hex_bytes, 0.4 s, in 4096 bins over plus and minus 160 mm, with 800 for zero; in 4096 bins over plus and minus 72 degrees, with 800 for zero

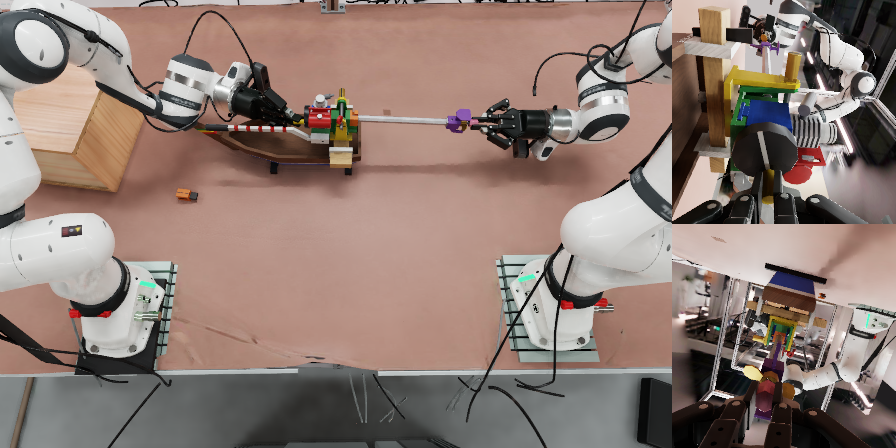R 359 874 630, -100 -3 1, -2 19 -98, 17. L -101 856 626, 89 -8 -44, -1 -99 16, 13. Camera 1027, 0 93 37, 100 0 0

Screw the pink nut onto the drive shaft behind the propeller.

7F881080B81D7F2BDAFFF8047FE7FE800800800FFF
